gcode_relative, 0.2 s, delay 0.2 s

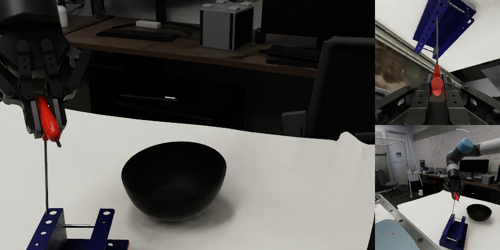R 613 141 232, -50 46 -74, -62 -78 -7, 14. Camera 274 505 436, 38 -83 -41, -91 -42 0

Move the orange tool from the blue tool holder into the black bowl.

G91 G1 X-2.5 Y1.0 Z22.5 A0.0 B0.0 C0.0 S0.4
